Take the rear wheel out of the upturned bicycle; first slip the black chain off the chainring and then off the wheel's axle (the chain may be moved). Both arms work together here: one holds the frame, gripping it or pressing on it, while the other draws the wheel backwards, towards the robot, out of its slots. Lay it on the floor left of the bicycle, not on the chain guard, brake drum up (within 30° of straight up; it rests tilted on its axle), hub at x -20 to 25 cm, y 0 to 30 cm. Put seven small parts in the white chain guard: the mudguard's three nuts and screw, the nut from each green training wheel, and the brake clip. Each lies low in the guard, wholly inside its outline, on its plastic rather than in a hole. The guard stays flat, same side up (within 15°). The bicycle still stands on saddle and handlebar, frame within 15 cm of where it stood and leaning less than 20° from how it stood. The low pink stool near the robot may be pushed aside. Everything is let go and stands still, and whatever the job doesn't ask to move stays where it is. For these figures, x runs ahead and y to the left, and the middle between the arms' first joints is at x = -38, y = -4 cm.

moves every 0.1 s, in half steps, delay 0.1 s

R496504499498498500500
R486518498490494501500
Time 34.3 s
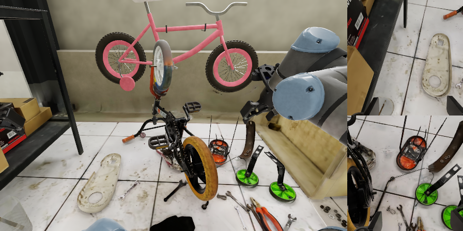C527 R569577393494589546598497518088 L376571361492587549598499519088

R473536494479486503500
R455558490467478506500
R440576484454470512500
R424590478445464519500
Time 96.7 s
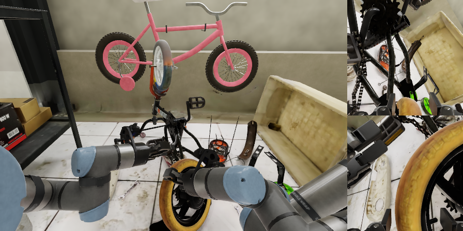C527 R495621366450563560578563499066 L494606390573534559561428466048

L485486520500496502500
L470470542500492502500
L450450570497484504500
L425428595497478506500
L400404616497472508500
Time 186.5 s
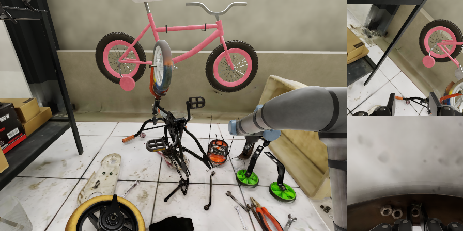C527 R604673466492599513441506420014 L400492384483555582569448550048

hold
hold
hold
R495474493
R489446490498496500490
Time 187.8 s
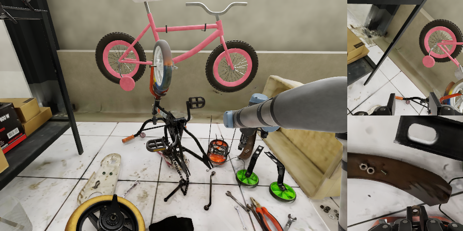C527 R588652453492599513461509408014 L400492384483555582569448550048

R393410413505454495490
R383402406505448495490
R380398403505446493490
R407422425505458495490
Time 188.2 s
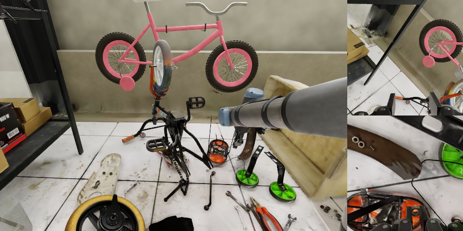C527 R576642444492599513479512403014 L400492384483555582569448550048

R436446447503472496490
R464470467502484498490
R482484481502492500490
R491492491
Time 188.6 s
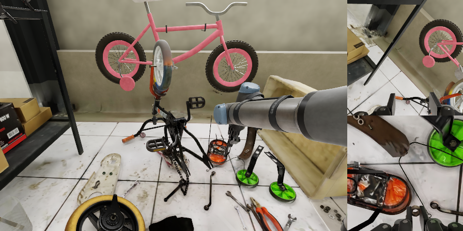C527 R567634437492599514493513401014 L400492384483555582569448550048

R495496495
R496498497
R496498497
R496498497
R464472471500486498490
R431446444501472496490
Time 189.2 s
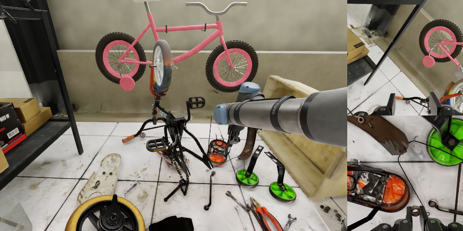C527 R567634436491599514494514401014 L400492384483555582569448550048

R404422421503460494490
R387406408505452493490
R382400402505450493490
R409422423505460495490
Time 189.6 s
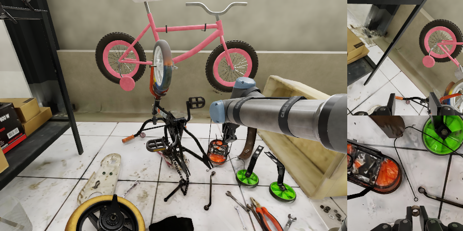C527 R557625428491599514509515402014 L400492384483555582569448550048

R409422423505460495490
R406420421505458495490
R397412414505454495490
R387404406505450493490
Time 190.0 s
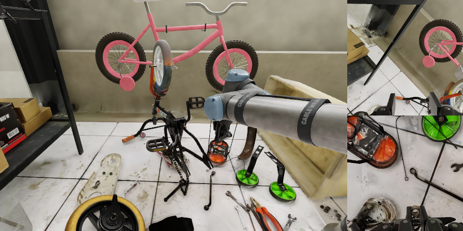C527 R545616419491599515527516405014 L400492384483555582569448550048

R382398404505448493490
R409420425505460495490
R407420423505458495490
R406416421505458495490
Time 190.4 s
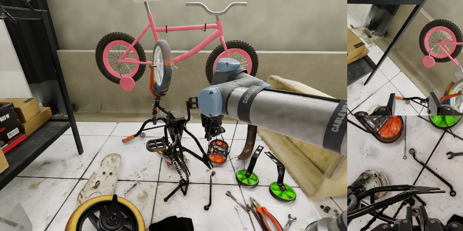C527 R531604408491598515545517413014 L400492384483555582569448550048

R397408414505454495490
R387402408505450495490
R395408413505452495490
R406416421505456495490
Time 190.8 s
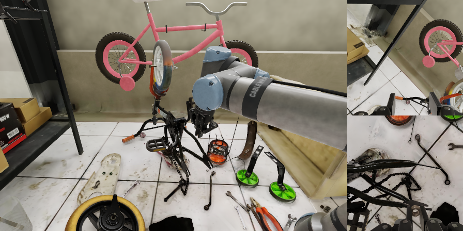C527 R519594398490598515561518423014 L400492384483555582569448550048

R433440443504470497490
R457460462502480498490
R477478479502490498490
R489488489
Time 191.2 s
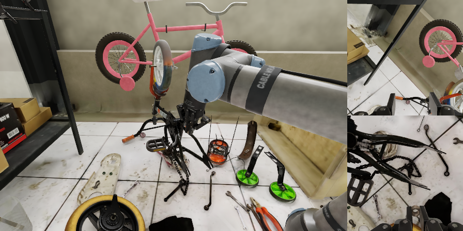C527 R510586391490598515572518433014 L400492384483555582569448550048

R495494495
R498496498
hold
hold
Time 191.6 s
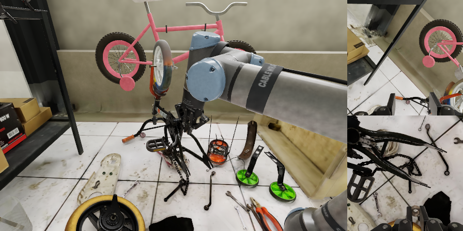C527 R509585390490598515573518434014 L400492384483555582569448550048

R490500503500498500490
R461508517500492500490
R418522540500484500490
R362542566502476500490
R309566587504466501490
R260596603504458501490
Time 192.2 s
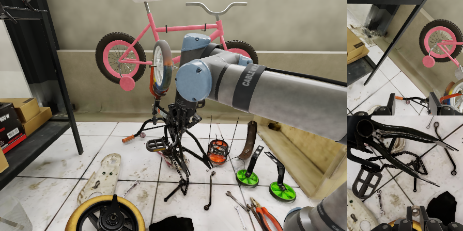C527 R501587394489598515576518438014 L400492384483555582569448550048

R301584582504466501490
R275612587504462499490
R252644586506456499490
R299622568504464499490
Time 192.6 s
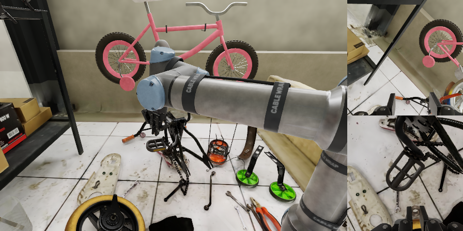C527 R474598406487598515585519451014 L400492384483555582569448550048

R273658567506460499490
R335622545504470501490
R308660545504464501490
R291694541506460501490
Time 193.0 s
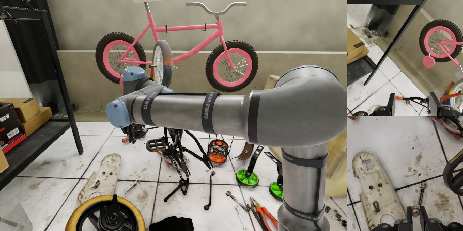C527 R449614414485598515592519466014 L400492384483555582569448550048

R331664530504468501490
R321690525506464499490
R330702516506464499490
R370662509504472499490
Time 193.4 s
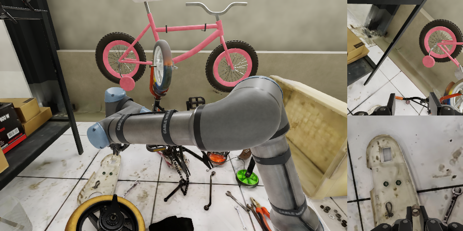C527 R427635418483597515596520480014 L400492384483555582569448550048

R376664504504472501490
R397648500504476501490
R418622497502480500490
R442588496502486500490
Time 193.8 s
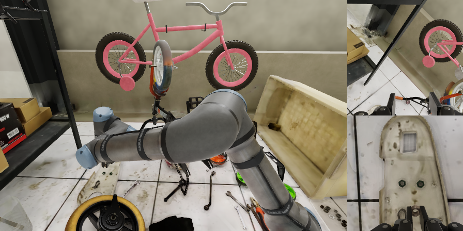C527 R411655419481597514598520492014 L400492384483555582569448550048

R466556497500492500490
R482530498
R490516499
R496510499
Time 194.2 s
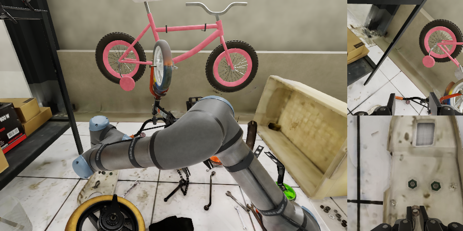C527 R406663419480597514598520496014 L400492384483555582569448550048

R498506498
R498504498
R498504498
R498504498
R500504498
R500504500
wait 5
R498512502
R496522503
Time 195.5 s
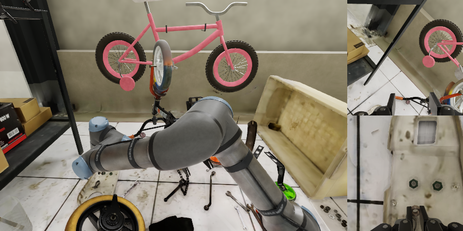C527 R405664419480597514598520497014 L400492384483555582569448550048

R494528503
R493530505
R495530505
R496528503
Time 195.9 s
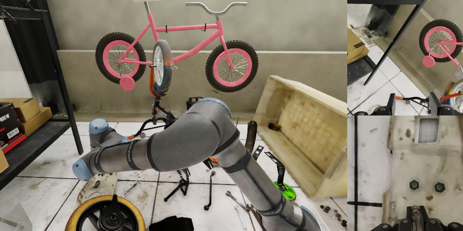C527 R405667419480597514598520497014 L400492384483555582569448550048

R496526503
R496524503
R497518504
R497512504
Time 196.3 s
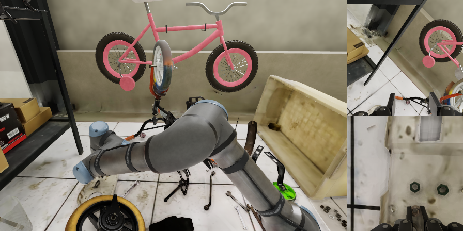C527 R404669419480597514598520497014 L400492384483555582569448550048

R500506502500500500514
R500502502500500500505
R502500502500500500505
R502500502500500500505
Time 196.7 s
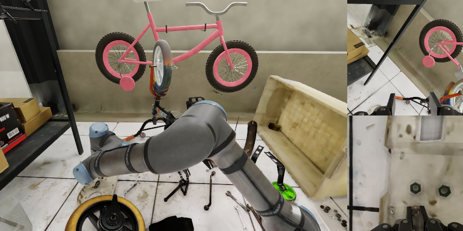C527 R404671420480597514598520497018 L400492384483555582569448550048

hold
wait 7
R511472493
R520442487
R555414469499500496500
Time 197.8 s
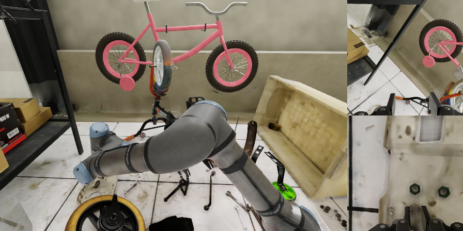C527 R404671420480597514598520497019 L400492384483555582569448550048

R583392455497502496500
R611386440497502494500
R630384431495504491500
R604412443497504494500
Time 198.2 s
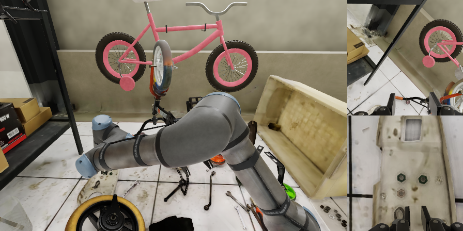C527 R413659415482598513598518496019 L400492384483555582569448550048

R611412442495504493500
R615410439495504493500
R626402432495504491500
R639394428495504491500
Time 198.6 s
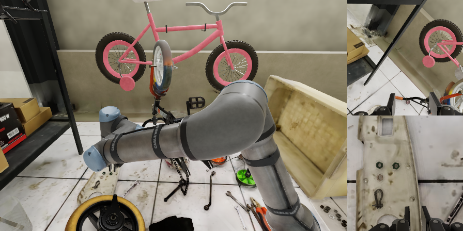C527 R427648408485598511599515494019 L400492384483555582569448550048

R608418444495502493500
R613416442495502493500
R615414439495502493500
R628404432495504493500
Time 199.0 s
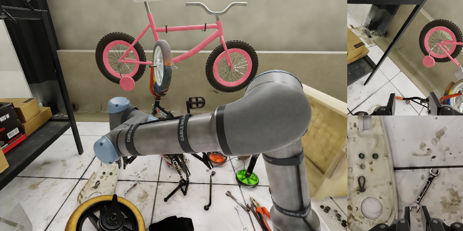C527 R441637401489599509599512492019 L400492384483555582569448550048

R641396428495504491500
R610418444495504493500
R613416442495504493500
R617414441495504493500
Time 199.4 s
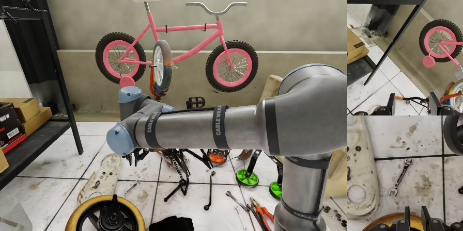C527 R456626393492599507599509491019 L400492384483555582569448550048

R630404435495504491500
R641396428493504491500
R610420444495504493500
R613418442495504493500
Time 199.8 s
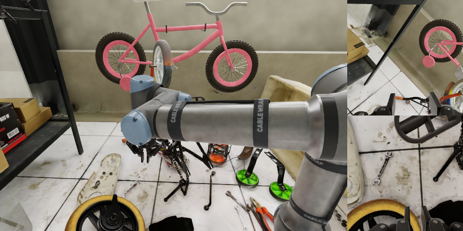C527 R471615386495600505599505489019 L400492384483555582569448550048

R617414441495504493500
R615416441495504493500
R613418442495504493500
R584440457497502496500
